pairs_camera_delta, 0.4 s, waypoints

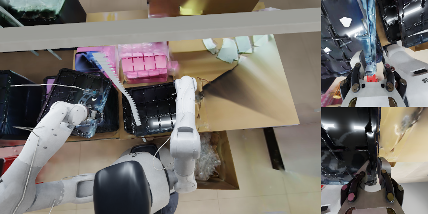R 146 -38 991, 7 27 96, 99 -15 -3, 18. L -350 37 821, 5 5 100, 97 24 -6, 47. Camera 1145, 0 -24 -97

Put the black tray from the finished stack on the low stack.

R: position x=-60 y=+8 z=+72 rotation rx=-0.9 ry=-7.3 rz=+2.6 grip=-17 | L: position x=+0 y=+0 z=+0 grip=-2
